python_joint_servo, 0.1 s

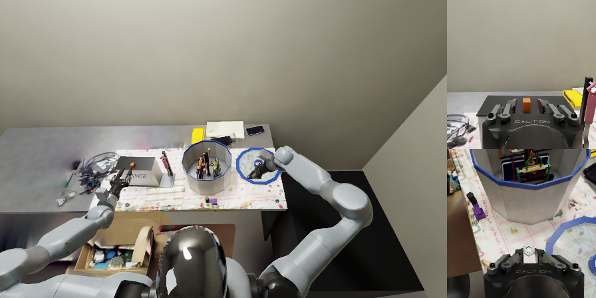R joints -123 -38 76 82 69 -23 -46, 570 -227 153, 22 45 -86, 90 -43 0, 21. L joints 89 17 -25 -104 -101 -28 -9, 603 439 240, 98 -9 -20, -9 -100 0, 39. Camera -51 -62 1164, 64 -2 -77, -5 -100 -2
right.servo_j([-2.146, -0.667, 1.320, 1.436, 1.208, -0.402, -0.797])
right.gripper.move(0.021)
left.servo_j([1.551, 0.305, -0.432, -1.822, -1.760, -0.494, -0.156])
left.gripper.move(0.039)

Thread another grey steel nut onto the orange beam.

right.servo_j([-2.120, -0.798, 1.368, 1.347, 1.242, -0.445, -0.871])
right.gripper.move(0.000)
left.gripper.move(0.040)
